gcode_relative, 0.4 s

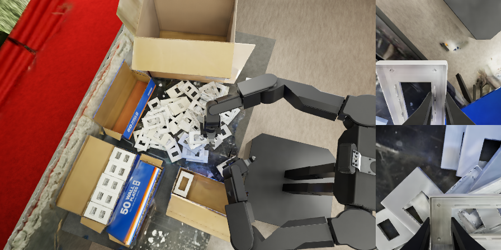R 518 -72 57, -6 27 -96, 96 27 2, 24. L 354 64 46, -3 0 -100, -69 72 2, 15. Camera 554 203 1263, 7 -25 -97, -97 -25 -1

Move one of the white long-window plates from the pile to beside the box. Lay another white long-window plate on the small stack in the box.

T1 G91 G1 X0.2 Y1.8 Z-0.2 A0.2 B0.0 C-0.1 S12.9
T2 G91 G1 X7.0 Y7.4 Z46.9 A-0.1 B-0.7 C0.2 S0.0
